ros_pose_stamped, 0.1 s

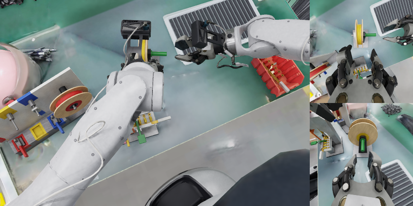R 461 -277 148, 58 72 -38, 78 -63 0, 34. L 469 -156 219, 45 -38 -81, -64 -77 0, 51. Camera 224 2 891, 20 -16 -97, -62 -78 0
right_pose: {position: {x: 0.4609, y: -0.2772, z: 0.1483}, orientation: {x: -0.750, y: -0.358, z: -0.501, w: 0.241}}
right_gripper: {position: 0.0338}
left_pose: {position: {x: 0.4691, y: -0.1565, z: 0.2191}, orientation: {x: 0.894, y: -0.325, z: 0.290, w: 0.107}}
left_gripper: {position: 0.0515}

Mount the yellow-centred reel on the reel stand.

right_pose: {position: {x: 0.4606, y: -0.2778, z: 0.1486}, orientation: {x: -0.750, y: -0.358, z: -0.501, w: 0.240}}
right_gripper: {position: 0.0345}
left_pose: {position: {x: 0.4750, y: -0.1519, z: 0.2201}, orientation: {x: 0.896, y: -0.318, z: 0.293, w: 0.103}}
left_gripper: {position: 0.0524}
